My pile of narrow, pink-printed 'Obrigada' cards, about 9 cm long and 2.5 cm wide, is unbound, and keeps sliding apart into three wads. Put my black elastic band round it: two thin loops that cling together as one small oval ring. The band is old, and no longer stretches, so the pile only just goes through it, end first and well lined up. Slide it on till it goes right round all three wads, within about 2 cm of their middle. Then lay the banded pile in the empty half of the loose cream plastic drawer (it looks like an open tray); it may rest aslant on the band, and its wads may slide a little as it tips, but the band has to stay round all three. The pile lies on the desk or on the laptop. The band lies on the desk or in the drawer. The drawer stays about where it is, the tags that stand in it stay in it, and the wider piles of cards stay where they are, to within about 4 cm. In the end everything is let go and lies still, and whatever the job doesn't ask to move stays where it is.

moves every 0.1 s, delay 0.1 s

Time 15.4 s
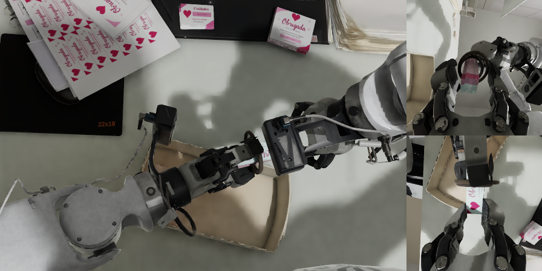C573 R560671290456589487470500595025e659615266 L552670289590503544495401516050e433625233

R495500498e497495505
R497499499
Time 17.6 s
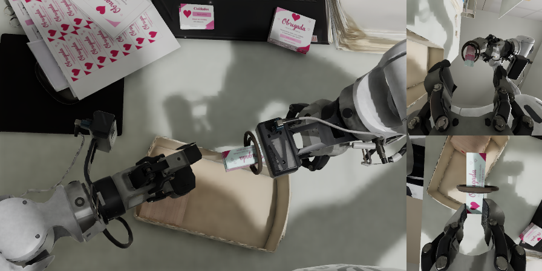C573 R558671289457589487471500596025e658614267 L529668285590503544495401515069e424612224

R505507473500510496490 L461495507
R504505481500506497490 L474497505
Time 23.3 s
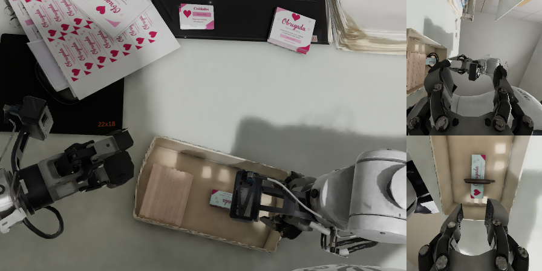C573 R562690271470595503517502599038e658622262 L506665288590503544495401516069e420602217

R500488504
hold
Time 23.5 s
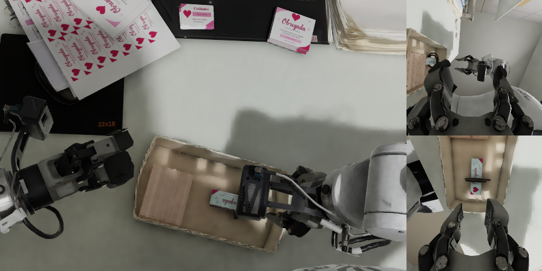C573 R562684271469595505517500599038e659620263 L506665288590503544495401516069e420602217

hold
hold
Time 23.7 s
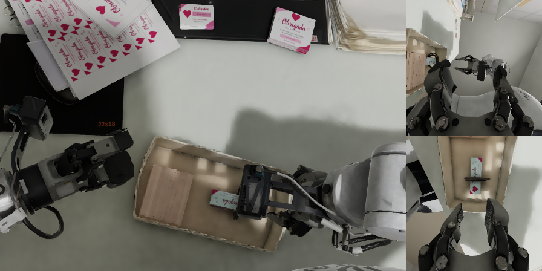C573 R562684272470595505517500599038e659620263 L506665288590503544495401516069e420602217

hold
hold
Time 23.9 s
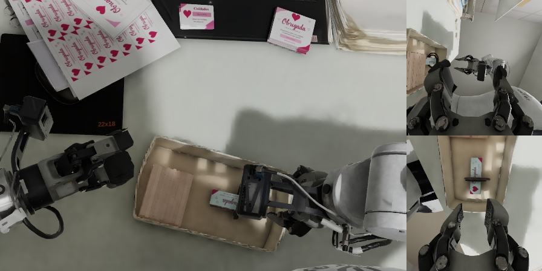C573 R562684271470595505517500599038e659620263 L506665288590503544495401516069e420602217

hold
hold
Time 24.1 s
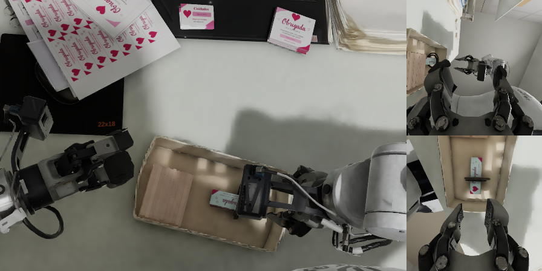C573 R562684271470595505517500599038e659620263 L506665288590503544495401516069e420602217

hold
hold
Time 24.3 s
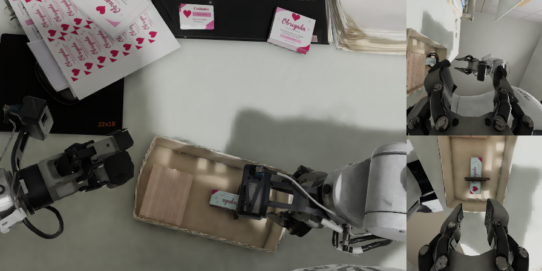C573 R562684271470595505517500599038e659620263 L506665288590503544495401516069e420602217

hold
hold
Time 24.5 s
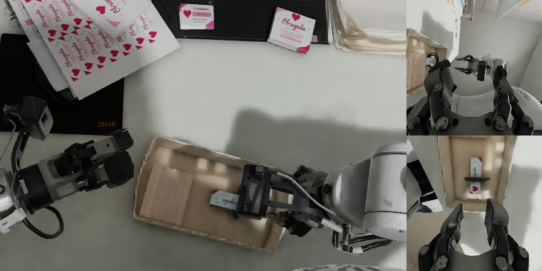C573 R562684272470595505517500599038e659620263 L506665288590503544495401516069e420602217

hold
hold
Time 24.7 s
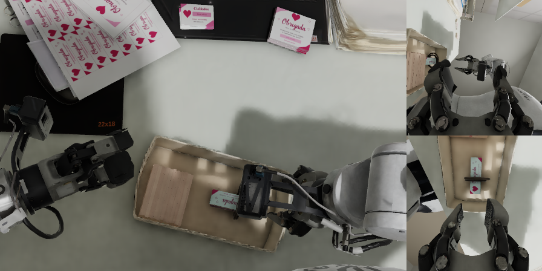C573 R562684272470595505517500599038e659620263 L506665288590503544495401516069e420602217

done
